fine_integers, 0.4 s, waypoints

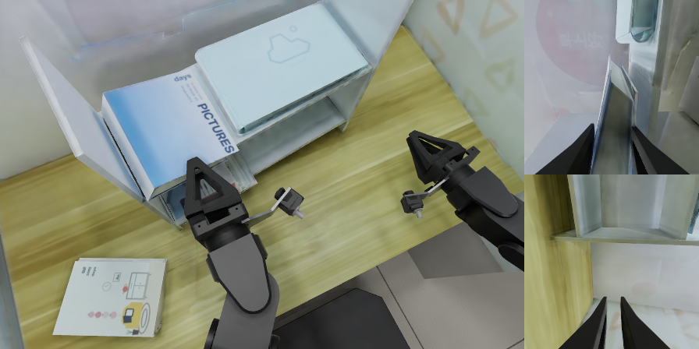R 429 -308 145, 98 12 -17, 17 2 99, 13. L 483 64 280, 100 1 0, 0 1 -100, 34. Camera 310 53 704, 30 -14 -94, -43 -90 0
42884,-30775,14467,12636,14292,12053,1295,48274,6363,28027,-12071,12088,-11920,3448

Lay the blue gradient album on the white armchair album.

43390,-28658,15752,12513,14200,12173,1362,42927,5485,28507,-12049,12077,-11974,0
